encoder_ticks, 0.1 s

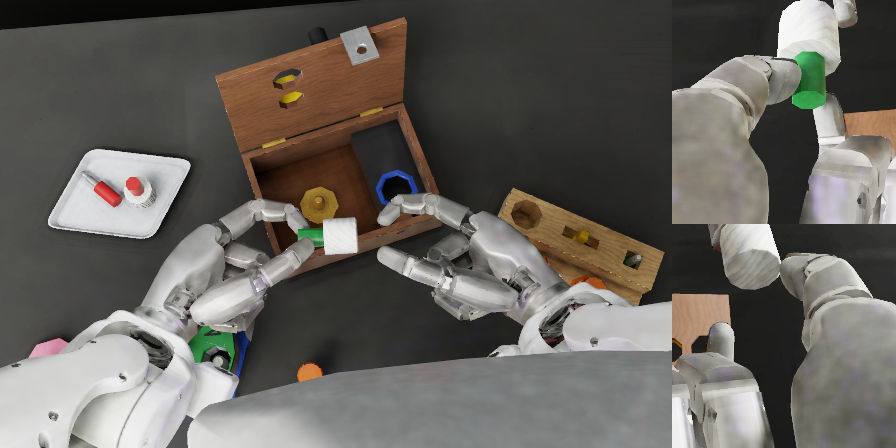R joints 70 -50 -23 104 -8 -31 33, 369 -29 209, 17 99 3, -76 11 64, 44, tips -51 -71 198, -48 -122 197, -22 -77 97, -3 -81 92, 17 -86 82. L joints 66 -55 -15 104 -16 -24 24, 381 48 214, 14 -99 4, 77 8 -64, 15, tips -40 89 191, -39 111 191, -17 81 98, 1 83 91, 21 85 83. Camera 196 38 899, 27 -3 -96, -10 -99 0
2843,1480,1790,3234,1951,1700,2420,44,-51,-71,198,-48,-122,197,-22,-77,97,-3,-81,92,17,-86,82,2797,1417,1882,3231,1864,1780,2320,15,-40,89,191,-39,111,191,-17,81,98,1,83,91,21,85,83

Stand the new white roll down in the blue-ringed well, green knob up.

2850,1422,1807,3222,1812,1724,2342,46,-51,-71,198,-48,-122,197,-22,-77,97,-3,-81,91,17,-86,82,2813,1426,1873,3218,1830,1778,2308,0,-40,89,191,-39,111,191,-18,81,98,1,83,91,21,85,83
